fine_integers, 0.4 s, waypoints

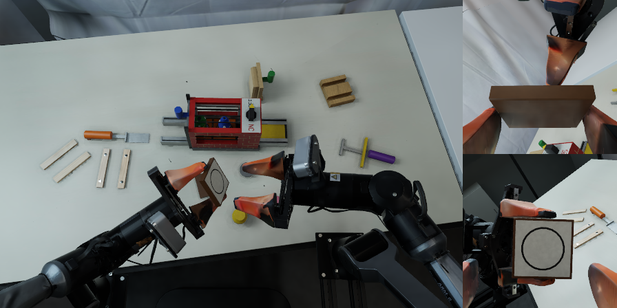R 140 -63 310, 26 92 -28, 77 -38 -52, 82. L 157 3 278, 44 -89 8, -63 -37 -68, 64. Camera 6 -2 869, 32 -7 -94, -14 -99 2
13965,-6251,30956,-18287,-6884,-8686,8189,15691,319,27826,11690,-15777,21012,6355

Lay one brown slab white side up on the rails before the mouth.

14008,-6271,31047,-18248,-6914,-8745,8190,15551,305,28456,11570,-15378,21136,5266
